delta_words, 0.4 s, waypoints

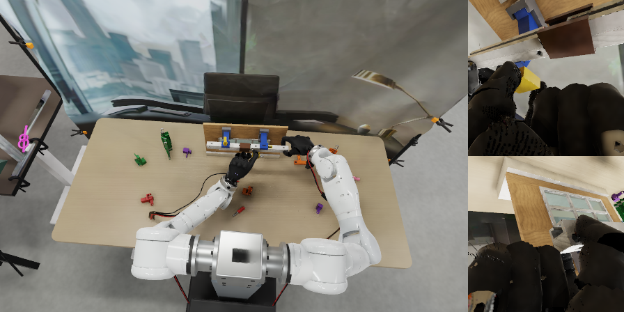R 242 1055 653, -73 69 -1, -3 -4 -100, 18, tips -18 -137 202, -15 -159 195, -21 -125 110, -6 -125 109, 8 -117 98. L 110 1036 610, 73 21 65, 2 -96 29, 24, tips -13 126 205, -3 158 197, -19 123 108, -9 124 93, 8 116 92. Camera 1262, 2 86 50, 100 -2 0

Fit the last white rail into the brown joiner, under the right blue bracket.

R left 8 up 1 near 1 tipaway 1 close 18t500499500l500500500 L right 0 close 24t500500500i500500500
